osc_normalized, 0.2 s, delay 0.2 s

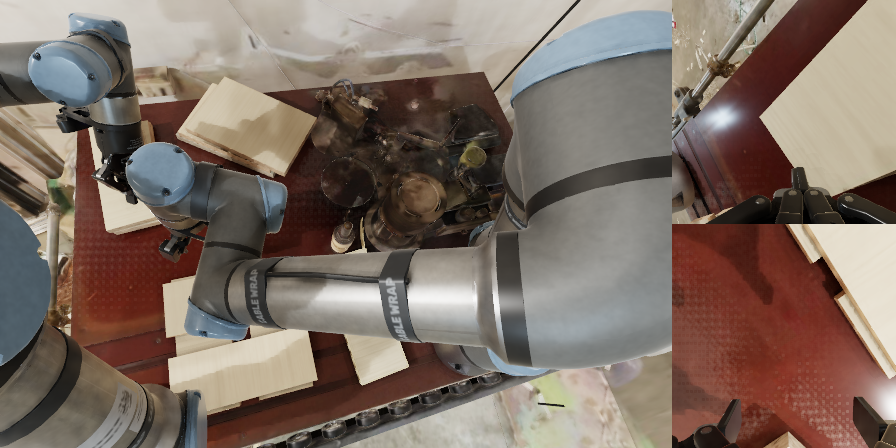R 348 169 80, 11 15 -98, -81 59 0, 88. L 441 283 95, -53 24 -81, 66 -49 -57, 0. Camera 88 0 747, 31 -18 -93, -23 -97 11

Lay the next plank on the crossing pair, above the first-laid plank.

[0.070, 0.026, 0.004, -0.007, 0.001, 0.066, -1.00, 0.036, 0.044, 0.005, 0.001, -0.002, 0.065, 1.00]
